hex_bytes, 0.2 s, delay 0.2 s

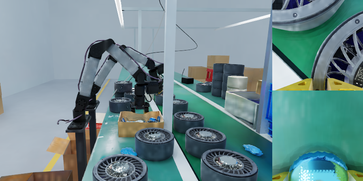R 18 357 1017, 0 100 5, 100 0 7, 45. L 168 296 1435, 28 91 31, 74 0 -67, 13. Camera 369, 0 19 98, 100 0 0

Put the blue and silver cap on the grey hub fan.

80280476878480A7FA9338367ED7567FB811807FFF
